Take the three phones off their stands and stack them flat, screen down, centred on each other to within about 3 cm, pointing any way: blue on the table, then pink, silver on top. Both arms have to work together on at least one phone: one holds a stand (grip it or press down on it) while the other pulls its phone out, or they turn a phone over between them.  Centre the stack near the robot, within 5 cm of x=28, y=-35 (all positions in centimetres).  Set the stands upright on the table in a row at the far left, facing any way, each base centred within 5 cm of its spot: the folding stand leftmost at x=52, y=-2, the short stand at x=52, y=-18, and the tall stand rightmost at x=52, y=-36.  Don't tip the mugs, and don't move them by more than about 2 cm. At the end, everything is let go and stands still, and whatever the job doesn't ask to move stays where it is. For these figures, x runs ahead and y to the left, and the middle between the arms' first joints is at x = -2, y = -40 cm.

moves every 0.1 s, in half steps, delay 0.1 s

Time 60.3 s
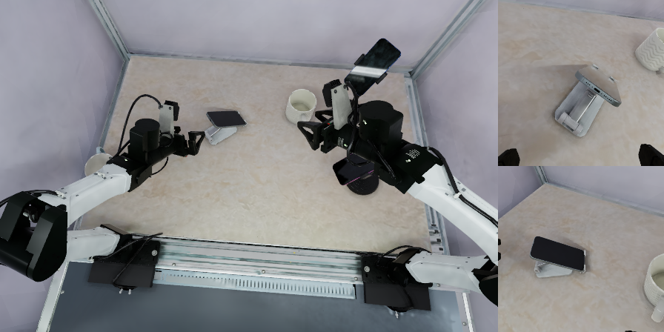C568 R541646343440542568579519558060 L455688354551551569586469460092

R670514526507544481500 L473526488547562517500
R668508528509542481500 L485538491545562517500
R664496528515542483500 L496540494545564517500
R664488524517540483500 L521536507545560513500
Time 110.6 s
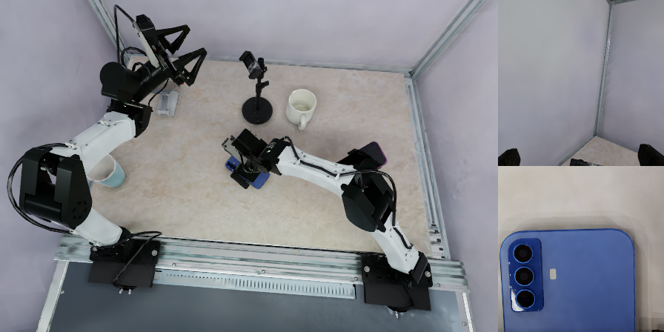C568 R498717335469592523557499582091 L471618377580467550548488413091

R506404494496502500500
R527376510485526515500
R552362524476548528500
R601376545466568529500
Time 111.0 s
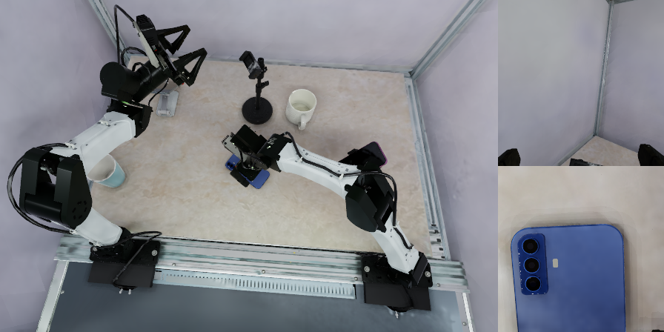C568 R500711334471593521561501580091 L471618377581467549548488413091

R641396566462578527500
R669436568459578521500
R673468558457574517500
R663482542459568517469
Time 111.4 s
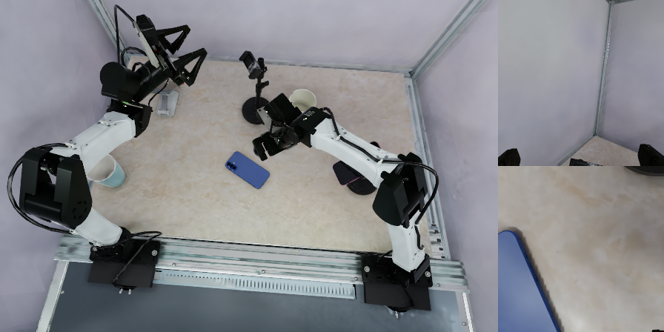C568 R520699348467592521585519549091 L471618377581467549548488413091

R655478539465564519469
R651468531471562520480
R649460529476562522500
R644454520478562522500
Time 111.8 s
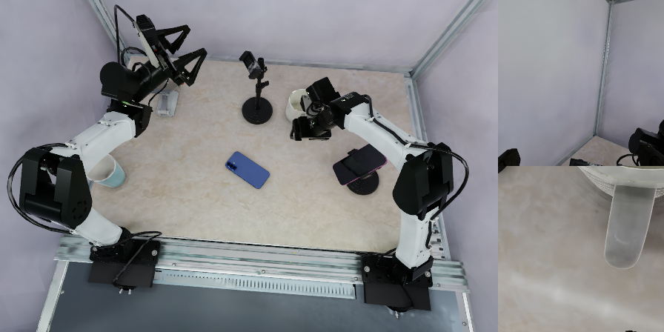C568 R547701358470594518595528513060 L471618377581467549548488413091

R639452512480560522500
R632450494479560520500
R625446483479560520500
R614436466479560520500
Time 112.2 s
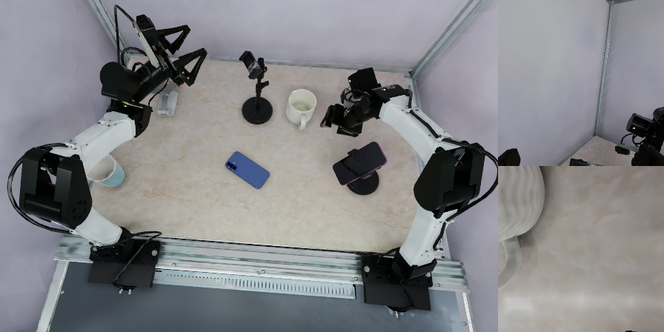C568 R571698363470593521592534478060 L471618377581467549548488413091

R607428454479560518500
R596420435477562518500
R589416421475564516500
R575414402473566518500
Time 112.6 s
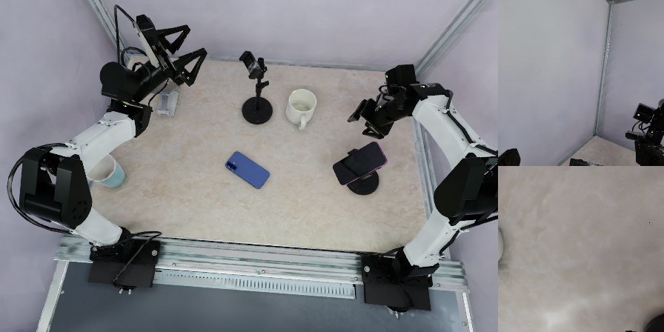C568 R589690361473593524578536449060 L471618377581467549548488413091

R566414391471568518500
R551416374472572522500
R540416365470574524500
R524426358470576530500
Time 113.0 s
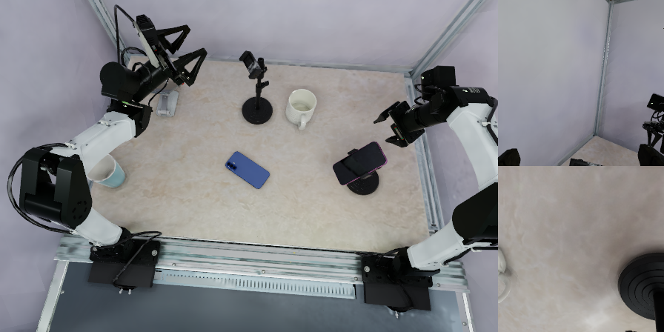C568 R601678349476594525554535423060 L471618377581467549548488413091

R510434357471576536500
R494460366469576544500
R485478375469576548500
R485514401466576553500
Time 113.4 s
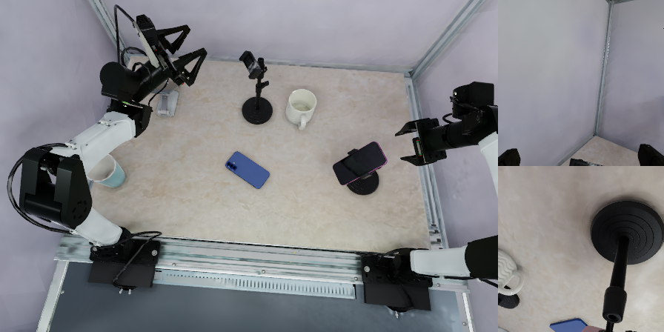C568 R605669332473592527517532407060 L471618377581467549548488413091

R486538423462576555500
R495570452460570553500
R502588476461566549500
R496584496475548538500
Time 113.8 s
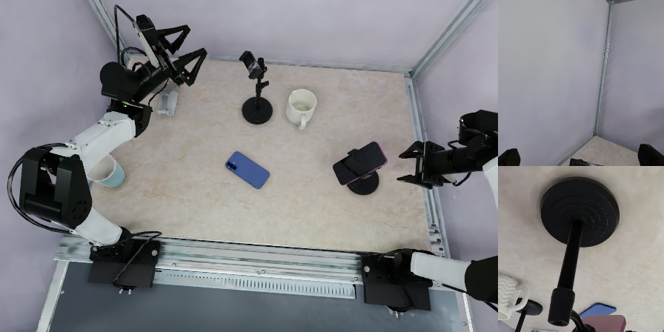C568 R606677320463591522477513404060 L471618377581467549548488413091

R489576509484532527500
R481552513493518519500
R481534513499510514500
R483514509501506512500
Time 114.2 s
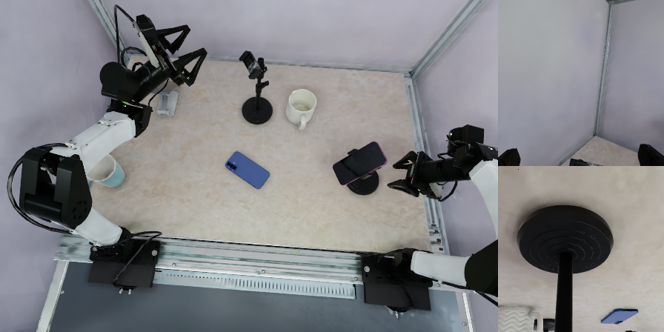C568 R607690319459589520459502409060 L471618377581467549548488413091

R482504503501502512500
R482498499499500512500
R481498493497500510500
R481498491495500510500
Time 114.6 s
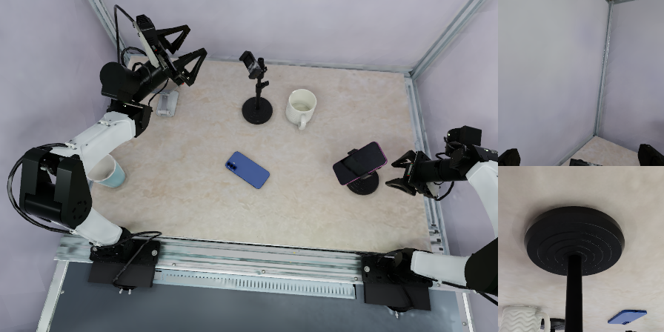C568 R607691321459588523457504410060 L471618377581467549548488413091

R481500489495500510500
R481498489495498510500
R481498487495498510500
R481498487495498510500
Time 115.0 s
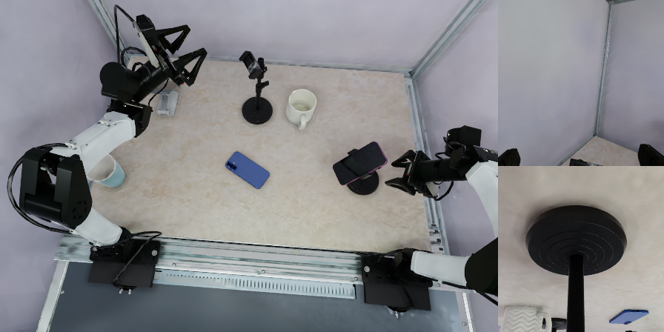C568 R607691322459588524457504410060 L471618377581467549548488413091

R483498487495498510500
R483498487495498510500
R483498487495498510500
R481498487495498510500
R483498487495498510500
R483498489495498510500
R485498491495498508500
R485500489495498508500
